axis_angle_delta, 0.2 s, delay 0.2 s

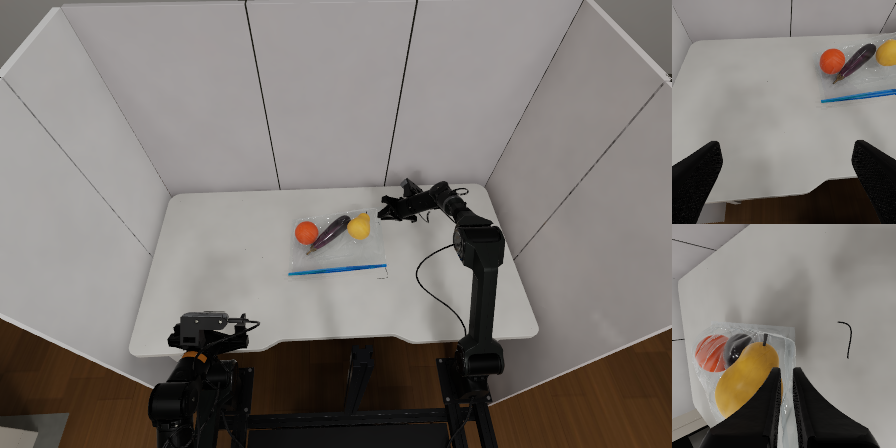R 500 -152 97, 22 69 -69, -2 -71 -71, 9. L 101 288 265, 84 -7 -54, -8 -100 2, 100. Camera -197 43 1056, 57 -3 -82, -5 -100 1

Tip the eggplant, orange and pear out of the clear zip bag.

right position: -1.3 0.5 9.1; rotation: -0.74 -0.66 0.14 13.8; gripper: 0.0
left position: 0.0 0.0 0.0
